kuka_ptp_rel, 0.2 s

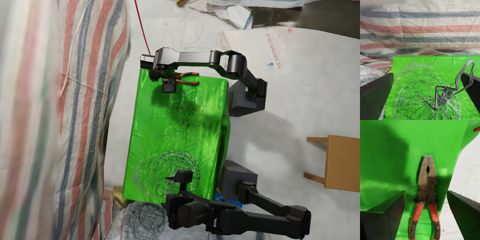R joints -3 125 101 -67 0 -12, 413 -250 43, -2 0 -100, 15 -99 -1, 53. L joints -1 70 73 -43 1 -1, 355 219 279, 76 -3 -65, -3 -100 2, 86. Camera 331 11 1024, 1 -6 -100, -99 -13 0

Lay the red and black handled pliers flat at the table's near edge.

R: PTP_REL {A1 0.21, A2 -0.11, A3 -0.20, A4 0.07, A5 0.06, A6 -0.09}
R: GRIP(54.4)
